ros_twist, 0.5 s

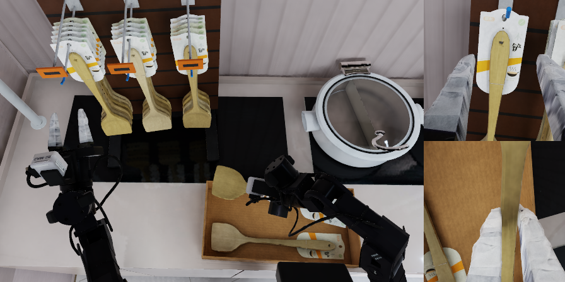R 315 12 171, 26 29 -92, 96 -20 21, 16. L 368 455 489, 91 17 39, 14 -98 11, 49. Camera 72 161 1042, 42 2 -91, 3 -100 0

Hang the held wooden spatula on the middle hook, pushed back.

right_twist: {linear: {x: 0.114, y: 0.061, z: 0.250}, angular: {x: 1.08, y: -0.57, z: -1.06}}
right_gripper: {position: 0.000}
left_twist: {linear: {x: 0.006, y: -0.081, z: -0.026}, angular: {x: -0.69, y: -0.21, z: -0.10}}
left_gripper: {position: 0.050}
